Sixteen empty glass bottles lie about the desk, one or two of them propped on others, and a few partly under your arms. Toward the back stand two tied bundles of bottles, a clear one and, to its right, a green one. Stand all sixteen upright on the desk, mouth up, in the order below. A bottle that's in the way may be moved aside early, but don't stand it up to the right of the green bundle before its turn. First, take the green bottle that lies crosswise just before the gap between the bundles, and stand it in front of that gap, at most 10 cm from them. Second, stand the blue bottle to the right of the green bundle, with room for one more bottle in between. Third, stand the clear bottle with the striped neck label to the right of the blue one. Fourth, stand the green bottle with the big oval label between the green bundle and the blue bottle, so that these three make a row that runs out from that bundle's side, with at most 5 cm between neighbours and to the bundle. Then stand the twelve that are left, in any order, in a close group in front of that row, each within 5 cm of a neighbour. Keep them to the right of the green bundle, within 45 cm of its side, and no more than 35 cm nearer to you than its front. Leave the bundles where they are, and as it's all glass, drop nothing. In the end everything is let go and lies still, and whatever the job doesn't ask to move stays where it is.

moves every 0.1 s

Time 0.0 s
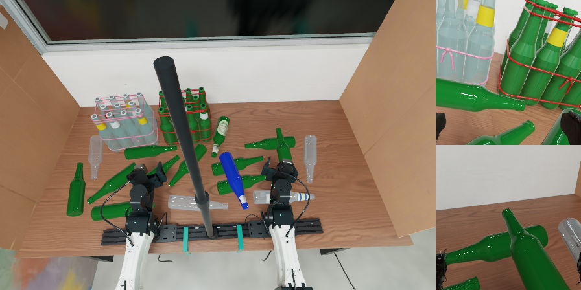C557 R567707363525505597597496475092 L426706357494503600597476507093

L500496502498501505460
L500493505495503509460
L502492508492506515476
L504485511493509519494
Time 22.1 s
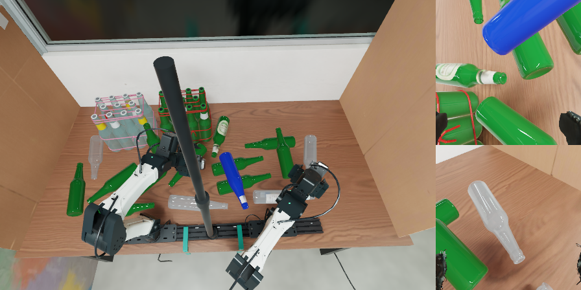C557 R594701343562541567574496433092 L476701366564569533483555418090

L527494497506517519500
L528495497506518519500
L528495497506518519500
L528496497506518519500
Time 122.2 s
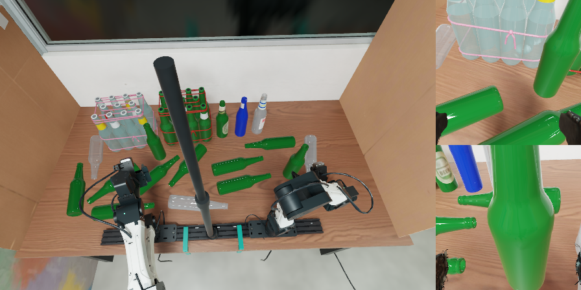C557 R591717356473529592596507527090 L409700349472537589595500530090

R513466496503491480500
R511463500501488477500
R509461505498486474500
R506461508497486474500
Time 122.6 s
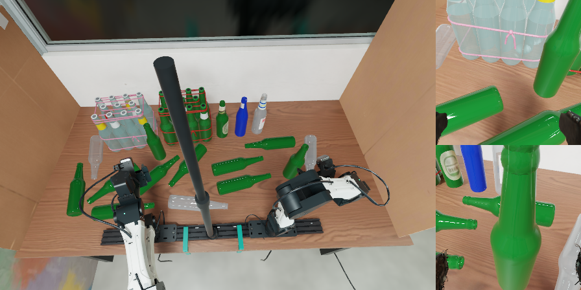C557 R593704355468533589593495535090 L409700349472537589595500530090

R501461513495486475500
R499460515493487476500
R495462518491488477500
R493465520489489479500
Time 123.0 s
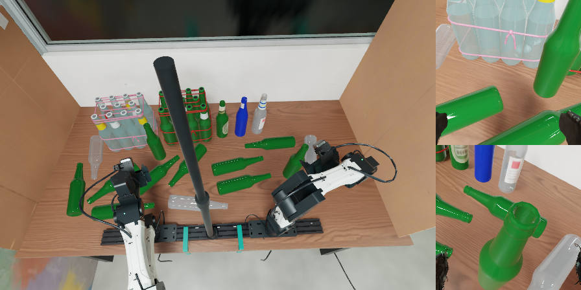C557 R593690362463548579580472554090 L409700349472537589595500530090

R487471521488490481500
R484475521487491482500
R482486522485491482500
R483494524484492482500
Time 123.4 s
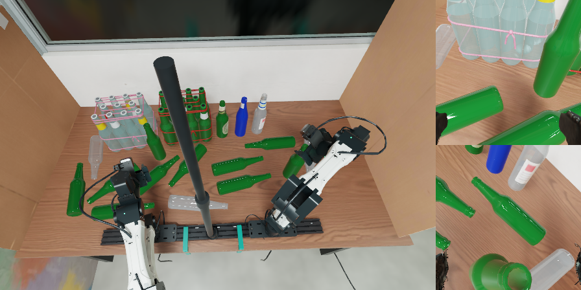C557 R585682370463565567563465569090 L409700349472537589595500530090

R485505525484492483500
R488512527483493484500
R490516529485493482500
R490515531487493480500
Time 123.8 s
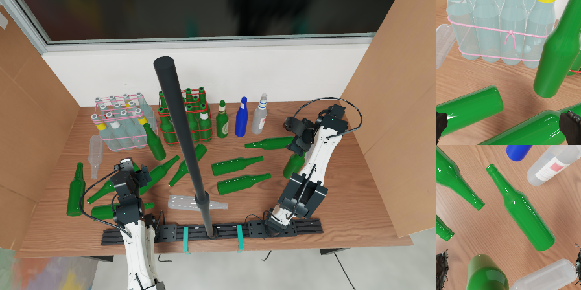C557 R577685379466580549546468583090 L409700349472537589595500530090

R491516530489493479500
R493518531490492479500
R497522531490492479500
R499524532491491479500
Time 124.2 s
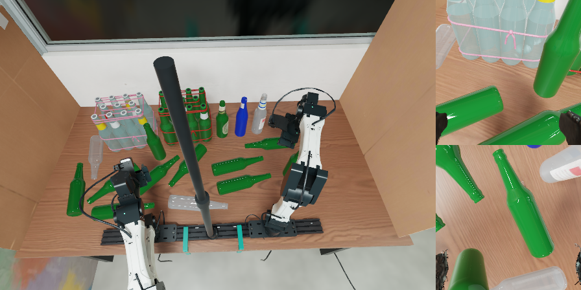C557 R571692388478591535528472592090 L409700349472537589595500530090

R502526531493491479500
R504527531494490480500
R506529529494489480500
R508530529494488481500
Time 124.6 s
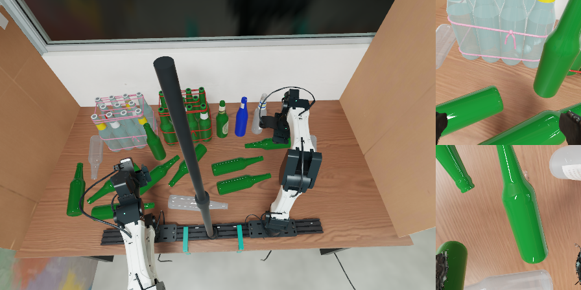C557 R569702397491597525513477596090 L409700349472537589595500530090

R509529525494488482500
R509525522495489485500
R508520519497490487500
R507510515499493490500
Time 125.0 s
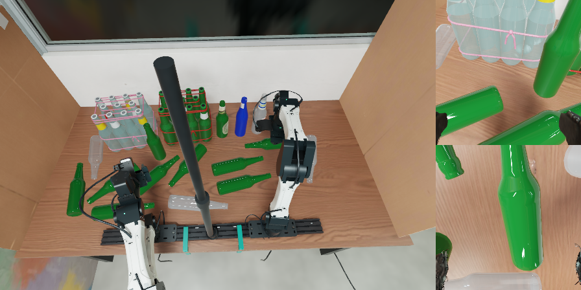C557 R570711403502598517501483599090 L409700349472537589595500530090

R506508513499494492500
R505507513499494493500
R505509514499494493500
R504509513500494494500
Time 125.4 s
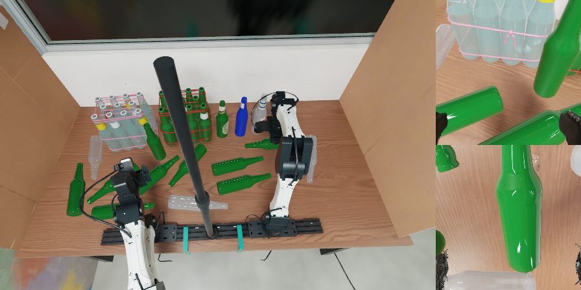C557 R571714405506599515496485599090 L409700349472537589595500530090

R504507513500495494500
R504506511499495495500
R503507511499495495500
R503507511499496495500
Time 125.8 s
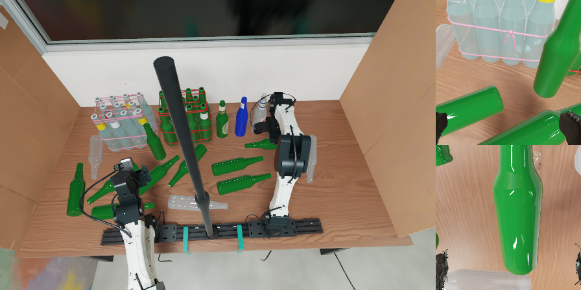C557 R571717406509599513492488599090 L409700349472537589595500530090

R502504510500496496500
R502501510501497497500
R503499509502498498500
R502499509502498498500
